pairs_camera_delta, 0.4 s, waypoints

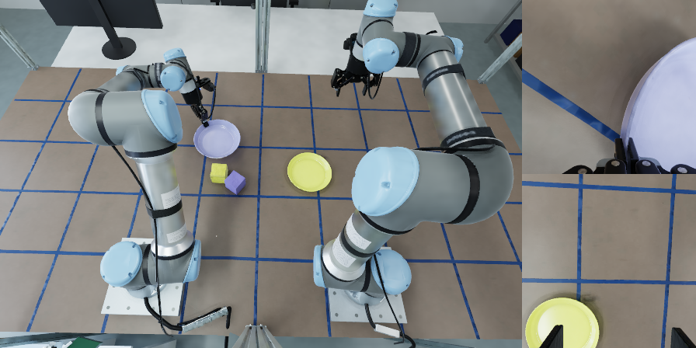R 314 -279 932, 5 48 87, 100 -1 -6, 88. L -244 -220 1163, 26 72 64, 56 43 -71, 5. Camera 996, 2 -47 -88

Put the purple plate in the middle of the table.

L: position x=+160 y=+34 z=-8 rotation rx=-1.9 ry=+4.2 rz=+6.4 grip=-5
